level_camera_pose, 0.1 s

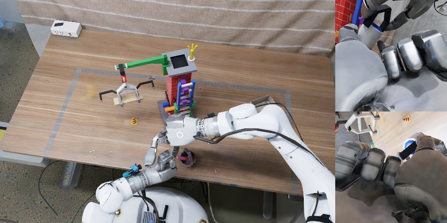R 13 870 393, -24 75 61, 97 19 14, 41, tips -52 -137 235, -50 -190 235, -20 -143 134, 1 -143 131, 21 -149 124. L 1 903 387, 24 -50 83, 96 23 -14, 49, tips -70 137 220, -69 196 221, -32 149 122, -11 151 120, 9 156 112. Camera 1116, 0 88 48, 100 0 0
R503718348476575561597519514041t500500500i500500500m500500500r500500500l500500500 L500726347524450583596523486049t500500500i500500500m500500500r500500500l500500500

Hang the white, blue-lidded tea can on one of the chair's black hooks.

R503717348476575561597519514000 L501725348524450583596523486051
